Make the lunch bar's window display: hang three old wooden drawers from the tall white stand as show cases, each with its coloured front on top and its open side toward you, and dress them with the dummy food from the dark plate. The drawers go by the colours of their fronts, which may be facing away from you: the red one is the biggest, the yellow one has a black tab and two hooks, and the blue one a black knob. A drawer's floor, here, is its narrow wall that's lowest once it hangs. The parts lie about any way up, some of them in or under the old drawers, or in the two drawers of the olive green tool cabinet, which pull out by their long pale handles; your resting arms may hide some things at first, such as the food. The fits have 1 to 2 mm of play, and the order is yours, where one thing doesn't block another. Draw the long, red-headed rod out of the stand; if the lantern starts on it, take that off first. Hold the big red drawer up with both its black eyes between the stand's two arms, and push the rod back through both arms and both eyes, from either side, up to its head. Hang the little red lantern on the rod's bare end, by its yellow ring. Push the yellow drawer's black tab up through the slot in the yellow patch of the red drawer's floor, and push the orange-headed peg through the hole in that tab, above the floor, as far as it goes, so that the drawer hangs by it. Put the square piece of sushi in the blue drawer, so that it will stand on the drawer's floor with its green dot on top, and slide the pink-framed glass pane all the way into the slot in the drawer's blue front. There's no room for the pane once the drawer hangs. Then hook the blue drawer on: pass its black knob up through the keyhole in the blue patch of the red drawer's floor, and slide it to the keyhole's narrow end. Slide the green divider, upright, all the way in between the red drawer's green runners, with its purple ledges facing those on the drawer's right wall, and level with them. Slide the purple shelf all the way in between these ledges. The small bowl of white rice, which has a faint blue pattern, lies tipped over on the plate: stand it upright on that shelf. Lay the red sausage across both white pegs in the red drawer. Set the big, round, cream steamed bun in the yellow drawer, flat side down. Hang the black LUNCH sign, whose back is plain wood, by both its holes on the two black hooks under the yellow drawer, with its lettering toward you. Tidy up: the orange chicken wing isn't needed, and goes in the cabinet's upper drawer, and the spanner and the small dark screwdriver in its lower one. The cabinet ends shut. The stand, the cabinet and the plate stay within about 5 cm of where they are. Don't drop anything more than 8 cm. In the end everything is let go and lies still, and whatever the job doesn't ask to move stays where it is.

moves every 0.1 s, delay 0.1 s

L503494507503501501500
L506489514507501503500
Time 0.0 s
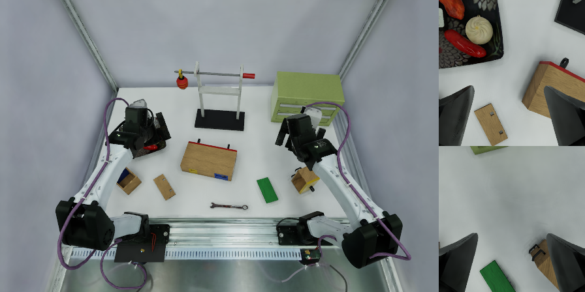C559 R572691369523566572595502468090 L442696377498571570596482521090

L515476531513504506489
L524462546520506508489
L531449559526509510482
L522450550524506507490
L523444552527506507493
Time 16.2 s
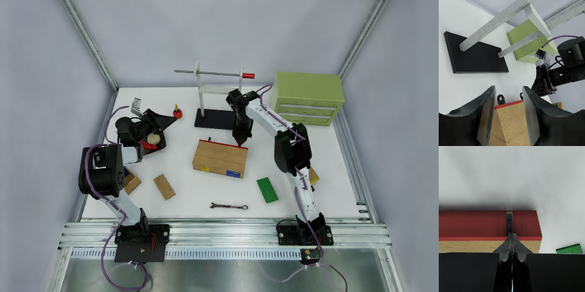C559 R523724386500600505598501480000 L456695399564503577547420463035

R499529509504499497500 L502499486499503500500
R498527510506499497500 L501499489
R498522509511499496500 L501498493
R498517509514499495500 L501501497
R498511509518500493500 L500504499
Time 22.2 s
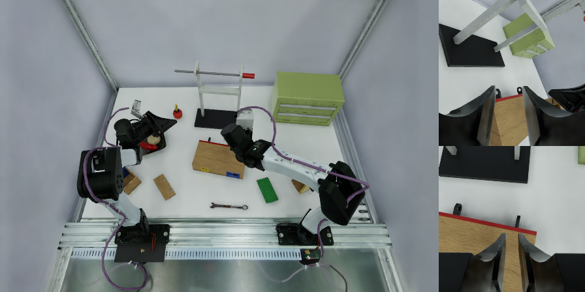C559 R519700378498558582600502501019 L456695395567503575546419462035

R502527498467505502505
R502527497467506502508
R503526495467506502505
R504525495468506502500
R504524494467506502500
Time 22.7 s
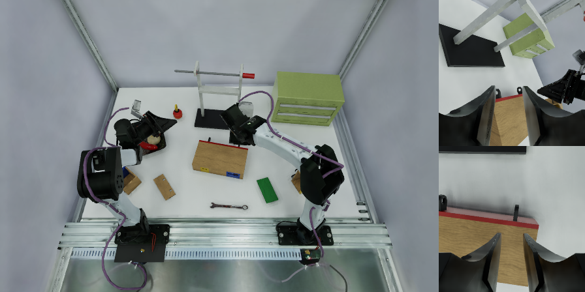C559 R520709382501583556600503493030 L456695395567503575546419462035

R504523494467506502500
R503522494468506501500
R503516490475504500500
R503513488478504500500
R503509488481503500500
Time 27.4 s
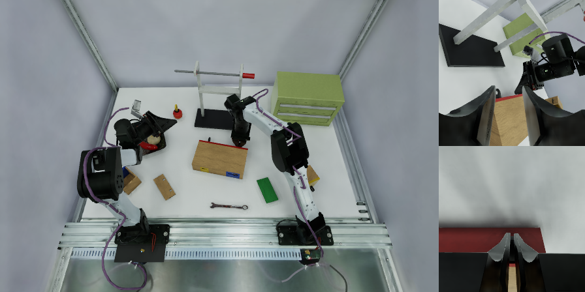C559 R522732388502600506598499481007 L456695395567503575546419462035

R500501501500499500494
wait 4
R499500501502500500494
R498498501504500499494
R498494501507500499494
R499489500511500498494
R499484500514500497494
R499479499516501496494
R498474497517501495494
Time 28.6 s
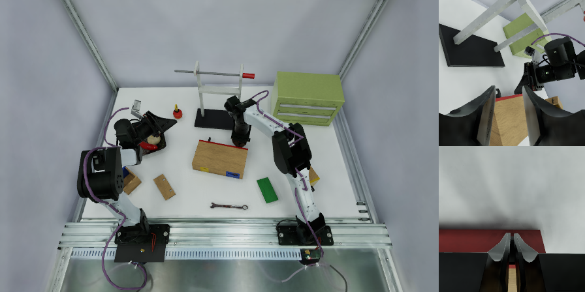C559 R522732388503599513598500481007 L456695395567503575546419462035

R498469495519501495494
R497465494520501495494
R497462493522500495494
R496462492523500496494
R497462491523501496494
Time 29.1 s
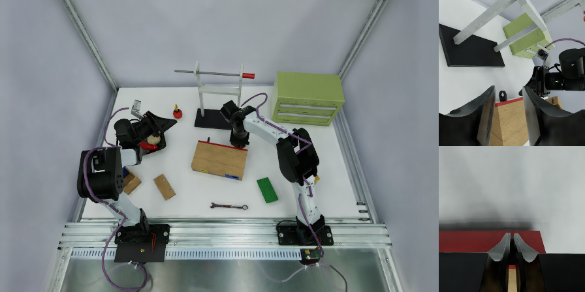C559 R521727385508595530598498480007 L456695395567503575546419462035

R497462490523501496494
R498464489523501496494
R498465489523501496494
R498465488523501496494
R498468487522501496494
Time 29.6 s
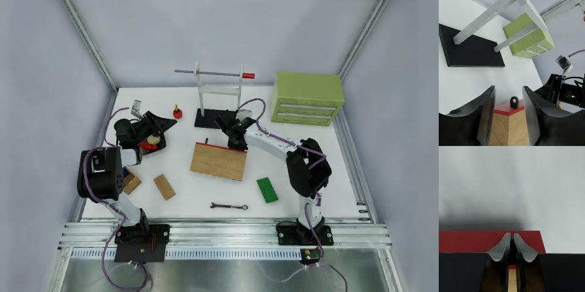C559 R520719380512585552598498481007 L456695395567503575546419462035

R498469486521501496494
R498473487518501497494
R499477489515501498494
R500480491512501498494
R501481492511501499494
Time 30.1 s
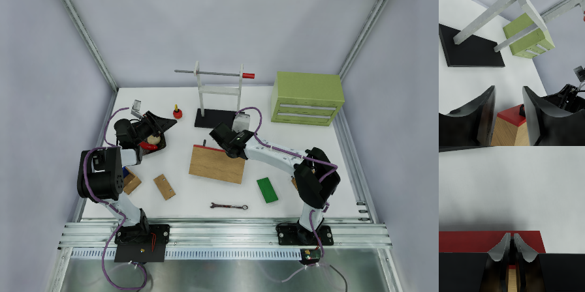C559 R519713375515573567598498481007 L456695395567503575546419462035

R501483491509500499494
R500484491508500499494
R501486492506500499494
R501487494505500500494
R502488495504500500494
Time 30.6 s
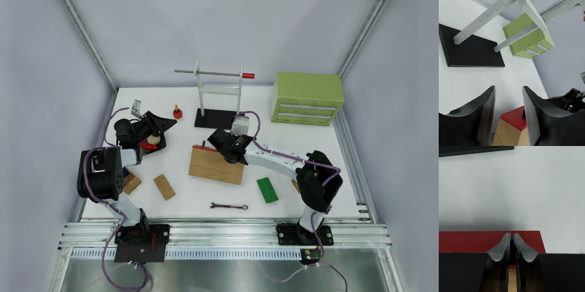C559 R518711373516568571598498480007 L456695395567503575546419462035

R502488495504499500494
R502489495503499500494
R502489496503499500494
R502489496
R502490498
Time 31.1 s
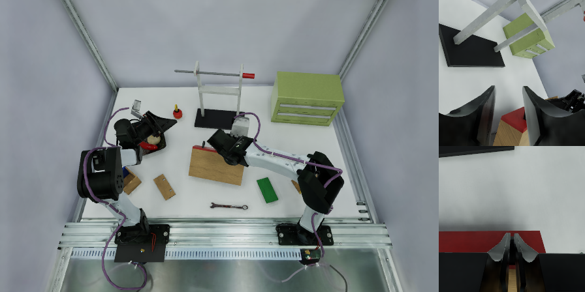C559 R518711372516567572598498481007 L456695395567503575546419462035

R502491499
R501492501
R500493503
R498494504502501502494
R498495504502501502494
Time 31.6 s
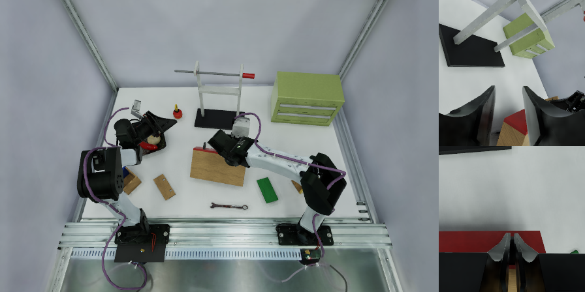C559 R519710371516567572598496482007 L456695395567503575546419462035

R497496504
R497496503
R497496503
R497496503
R497497503
R497497503
R497497503
R497497503
R498497502
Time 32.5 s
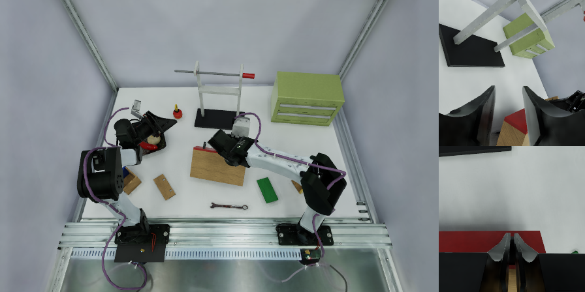C559 R519709371516566573598496481007 L456695395567503575546419462035

R498497502
R498498501
R499499501
hold
hold
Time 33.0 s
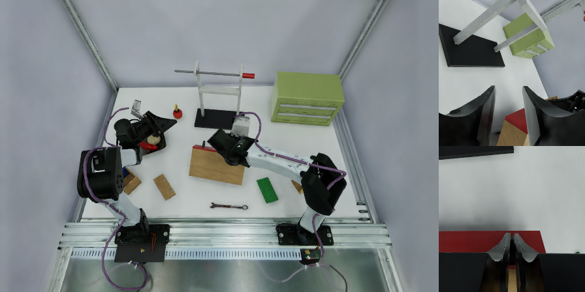C559 R518708372516566574598498481007 L456695395567503575546419462035

hold
R500498499501500500494
R501495499
R501487500504500499494
R501480500506500499494
R500473501510499499494
R499471500513498499494
R498472500516496498494
R498475501518495496494
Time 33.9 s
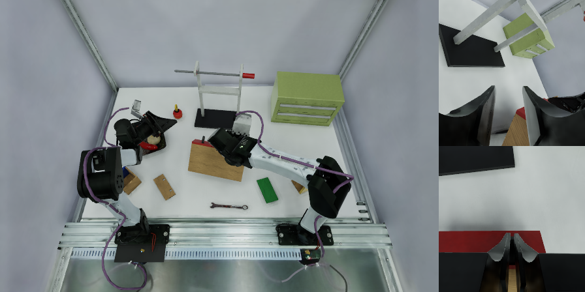C559 R518700372514558580598502481007 L456695395567503575546419462035

R500483501519494494494
R500488500520494492494
R499489501520493493494
R497486503521492494494
R496484505521489497494
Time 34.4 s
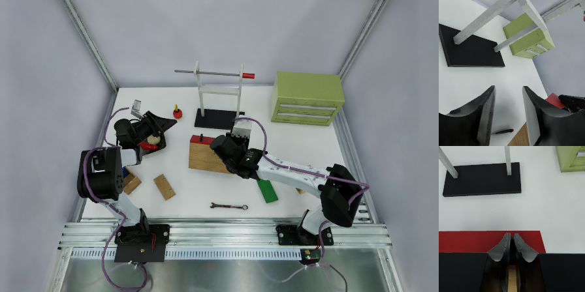C559 R518693372509538592599503489007 L456695395567503575546419462035

R496483507521488498494
R495484507521485499494
R492484507521483500494
R489487507519479500494
R487488507518477500494
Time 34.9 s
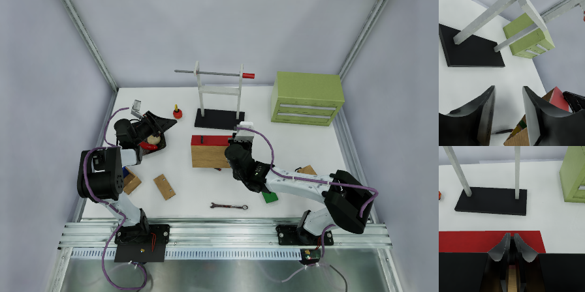C559 R518689373498517599600502502007 L456695395567503575546419462035

R485489507516474500494 L505500497498503498500
R483490506514472501494 L511500494496506497500
R481491504511469501494 L520499490492511495500
R480492503508467501494 L527497486489515493500
R480493502507466501494 L536495482486520491500
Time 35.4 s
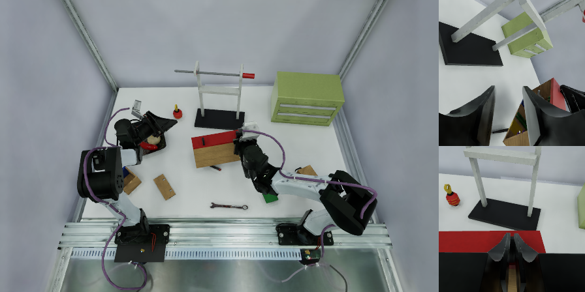C559 R518687377476504597597501524007 L458695395568503573543417464035

R478495500506465501494 L540494481484522489500
R477498498505464501494 L540495480483523489505
R477500496505463500494 L540495479483524489505
R477501495505463500494 L539493478483524489505
R477501494505463500494 L539491477483524489500
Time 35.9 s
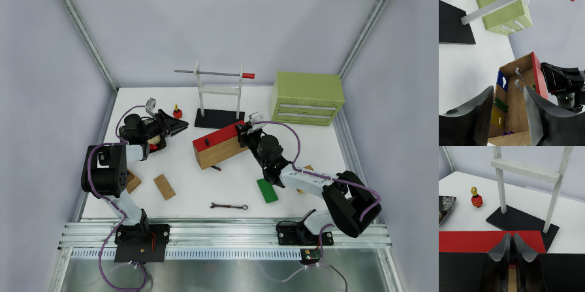C559 R518684381450499587587502550007 L471693390583504555525408470039

R476502495504463500494 L538490477484524489500
R476500496504463501494 L538488477485523489500
R477494497505464502494 L537487478486523489500
R478490496506464503494 L536485478486522489500
R481493491505471503494 L525486483491517492500
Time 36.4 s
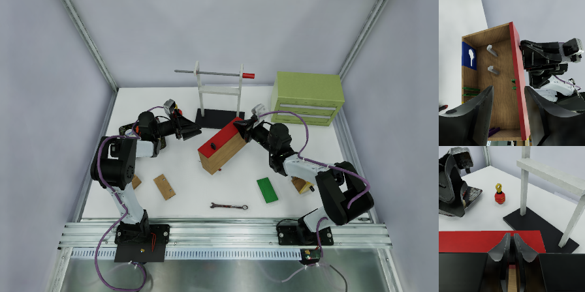C559 R516685385426498567567502574007 L485692384595501532506401486040

R483496490504472502494 L522487484492516493500
R485499490503474502494 L519488486493514494500
R487500493502476501494 L519491488494513494500
R490501498502475501494 L518495488495512496500
R492503498501474501494 L514496490496510497500
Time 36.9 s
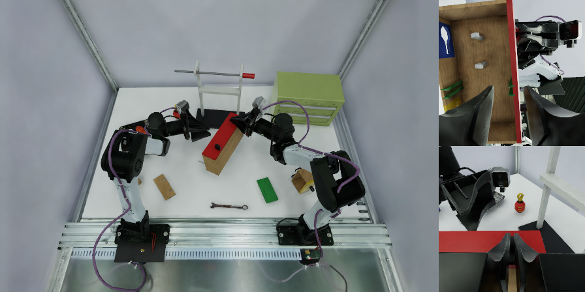C559 R514682386412493547547500588007 L494690381598495518495400496040

R492505497501477500494 L509495493498507498500
R493508495500479500494 L506495495499505499500
R493510493499480499494 L503496496500504499500
R494509496499480499494 L503497497
R496511499499483499494 L503498498
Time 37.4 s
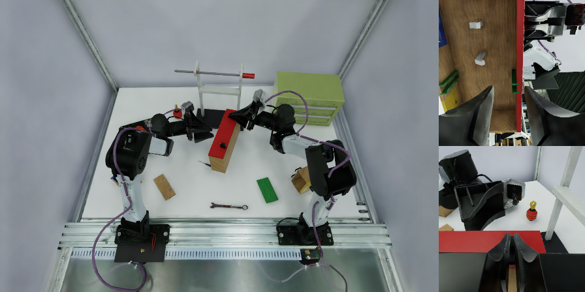C559 R512679389405490529529498596007 L496690379599492513492400500040

R499513501498487499494 L503498498
R499515498497490498494 L503498498
R498515496497492498494 L502499498
R499515495497493498494
R499516496496494498494
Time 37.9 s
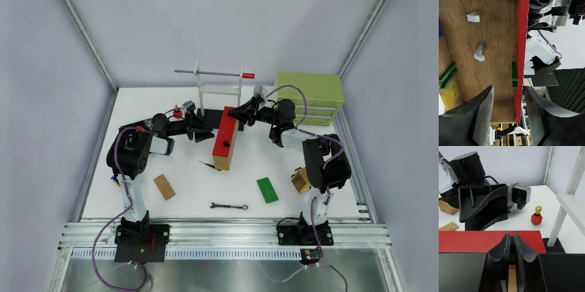C559 R512678390403489520521496598007 L497689379599492510492400499040

R499517497496495498494
R499518498496496498494
R500517498496497498494
R500511498497498499494
R501505498
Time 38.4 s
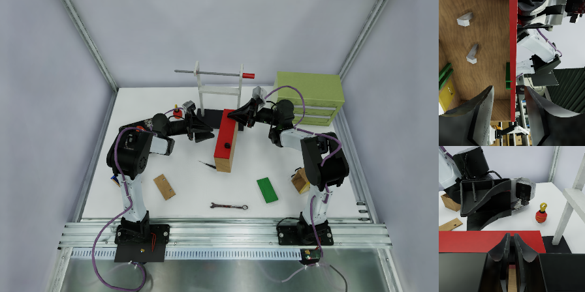C559 R512682390402491517517498599007 L497689378599492510492400499040

R500502498
R500502499
R500502500
R500503500
R500503500
R500503500
R500503500
R500503500
R500503500
R500502500
R500502500
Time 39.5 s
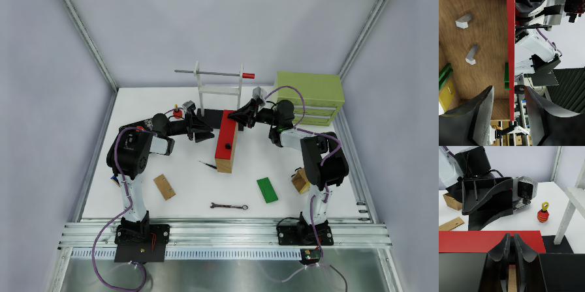C559 R512682389402491516516499599007 L497689378599492510492400499040

hold
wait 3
L502501501499499501500
L505501502
L513501502
L519498501500498501500
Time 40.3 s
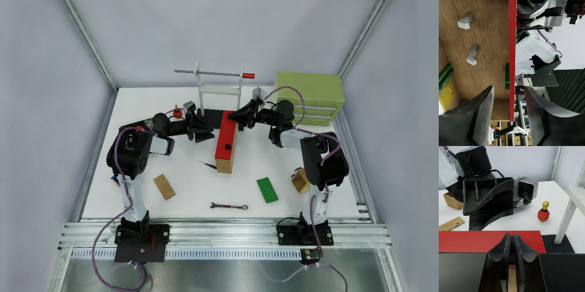C559 R512682389402491516516499599007 L497690379599493510493400501040

L524496501
L523496503501496501500
L516494505502496500500
L513492506503496500500
L510491505503496499500
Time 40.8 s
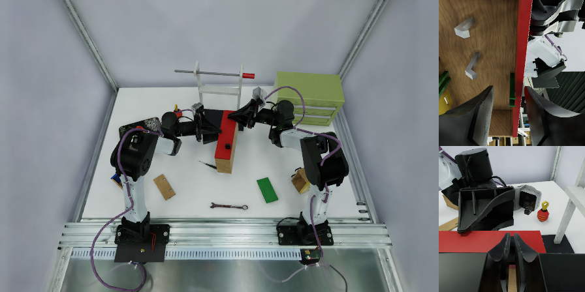C559 R512682389402491516516499599007 L505691378600495508495400503040

L511491504503497499500
L511491503503497499500
L511492503503498499500
L508493503502497499500
L507494503502498499500
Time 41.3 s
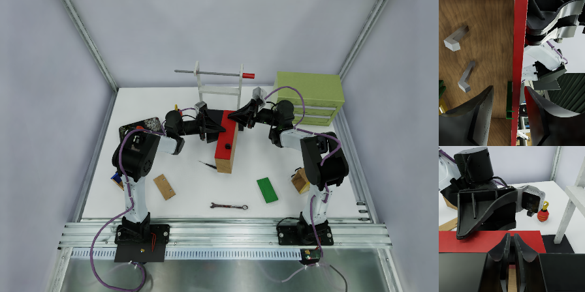C559 R512682389402491516516499599007 L509690378599495509495400502040

L506495503
L505495503
L504497503
L502498503
L502498503
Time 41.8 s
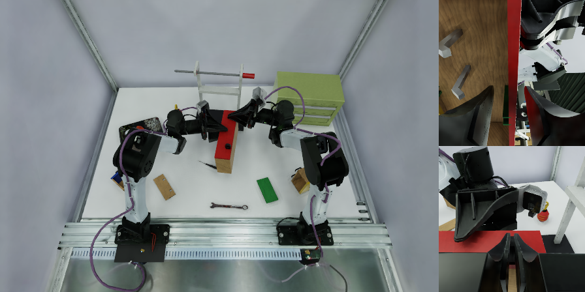C559 R512682389402491516516499599007 L511689378599494508494400501040

L501498503502498500460
L501498503502498500460
L501498502501498500473
L501499501500498500494
L501499501500498500494
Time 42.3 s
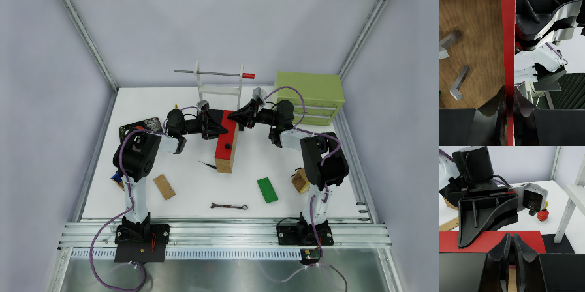C559 R512683390402491517517500599007 L511688379599494509494400500008

L501499501500498500493
hold
hold
hold
hold
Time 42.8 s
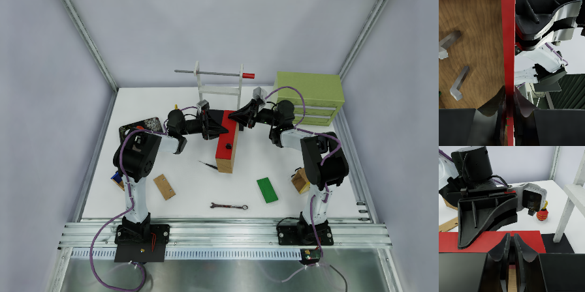C559 R513683390402491517517500599007 L511689379599494510494400500008

hold
hold
R500499499500499500514
R500499499500499500512
R500499499501499500511
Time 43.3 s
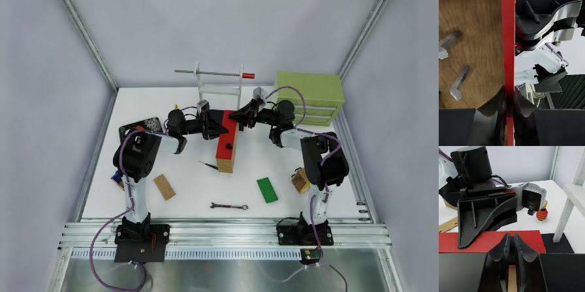C559 R513683390402491517517500599013 L511689379599495511495400500008

L498496497
L498494496502503498493
L498494496502503498493
R501500499 L498494496502503498493
R503500498 L498495496502502499493
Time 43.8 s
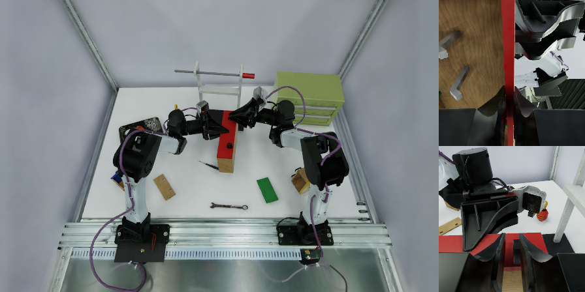C559 R513682390402491517517500599018 L511690380599495513495400501008

R508501497 L499496497
R512501495 L500498497
R518502494 L500498498
R521504493 L500498499
R520502492
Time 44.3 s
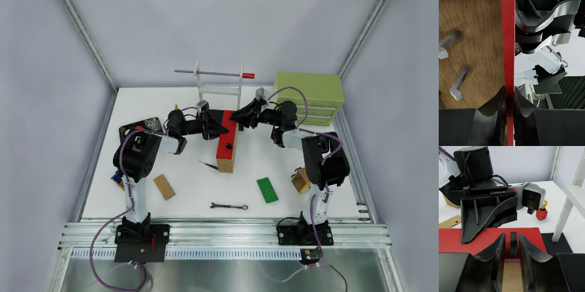C559 R516683390402491516516498599018 L511689379599494511494400500008

R515499491500498500500
R512498491
R511498492
R511499493499500500500
R512501494
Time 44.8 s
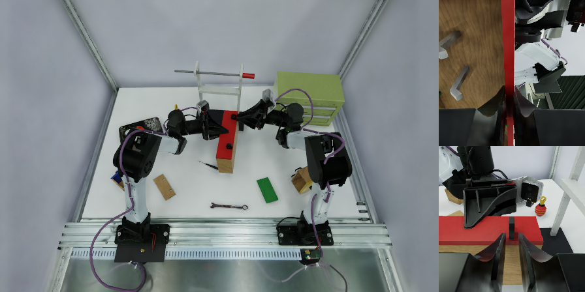C559 R521683389402490515515497599018 L511689379599494511494400500008

R511501494
R509499494
R506498495
R503498495
R502498495
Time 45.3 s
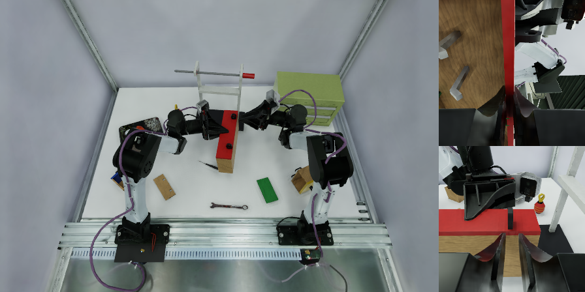C559 R524684389402490516516497599018 L511688379599494511494400500008

R502499495
R502499495
R502499496
R502498498
hold
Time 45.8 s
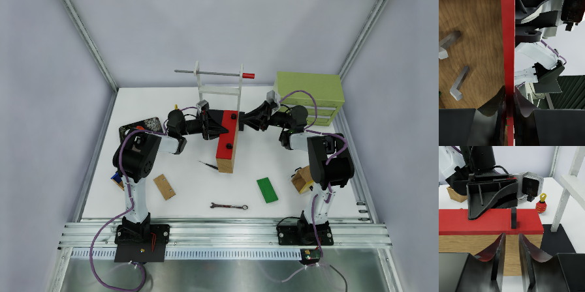C559 R524684387402490515516498599018 L511689379599494511494400500008

hold
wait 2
R500499502495501501500 L499499504500496500493
R501496503492503503500 L499498507500493500493
R503492508486505507506 L497494512499485501493
R506487512481508511506 L494492516499478501493
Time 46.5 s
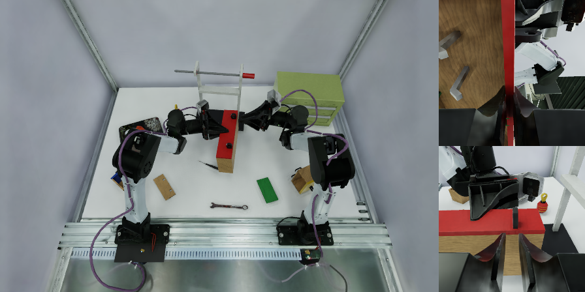C559 R524683387402490516516502599019 L511688380599495513494400500008

R508484516477511514509 L492492518498472501493
R509483519476512515505 L490493521498469502493
R508483520475513516508 L490495523497468502493
R508483520475513516506 L491497523496468503493
R509482520475513516509 L491497523497468503493
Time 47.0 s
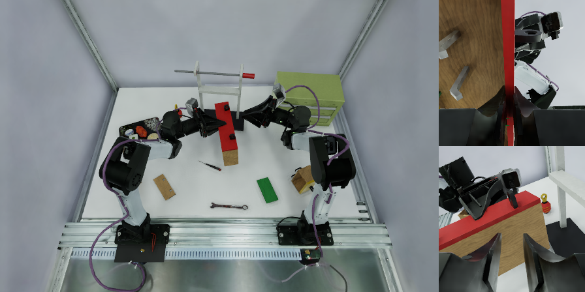C559 R527679391406484529523531592031 L508681384591496541495400500008

R510481520475513516506 L489497522497467503493
R510481520474513516508 L488497522497467503493
R509482519474513516505 L486497522497467503493
R508484520473513516509 L485496522498467503494
R509485520473513516506 L483496521498467503493
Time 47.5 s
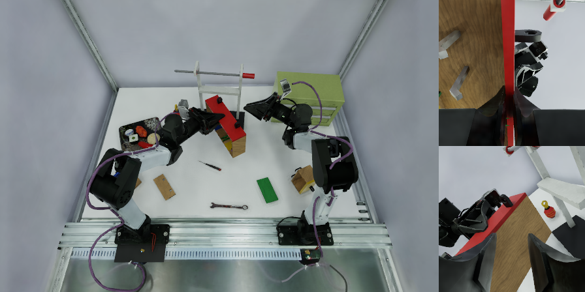C559 R529672396413480545526560576043 L505676390571500570498400502008

R509487520473512516509 L483495520498467503493
R509487520473512516505 L482494520499467502493
R509486520474512515500 L482491520499467502494
R509484520475513515500 L482486520501467502494
R509480520476513515500 L482479520502467501494
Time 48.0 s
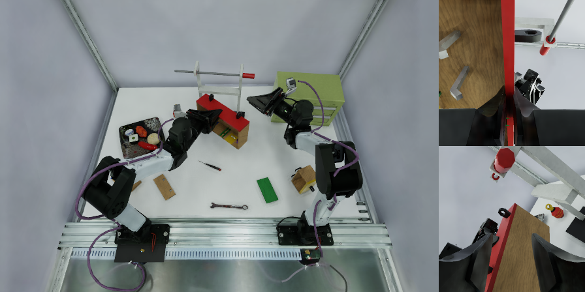C559 R533669402423485562522585548052 L502676394543507590503400507008

R509477520477513515500 L482470520504467500494
R508475520477512515500 L482468519504467499493
R507475519478512515500 L482470518503467500493
R505475518479511514500 L484476517502468500493
R504476516480510513500 L486484517501470501493
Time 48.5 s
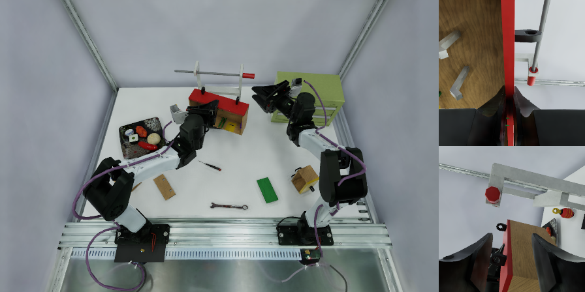C559 R537664408435495576512598517052 L497667398510505599503400505008

R501476512486507510500 L492495515499477501494
R499477509492505508500 L497504513498483501493
R497481505497503505500 L500508510498490501493
R496484504500502503500 L502508508499494500494
R495484502 L504508506500496500494
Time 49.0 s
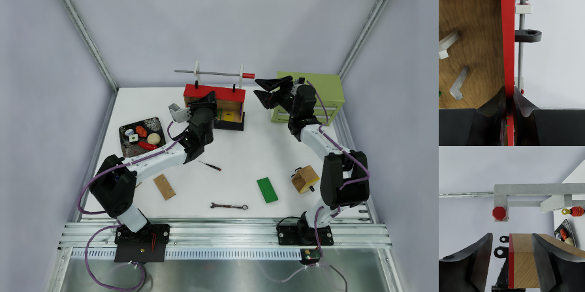C559 R539661412441503581502600498052 L494661401488504599503400505008

R495482502504500500500 L506507506
R495480501505500500500 L507507506
R494479501506500500500 L508507505
R495481501506500500500 L507505504
R497488500504500500500 L504500502
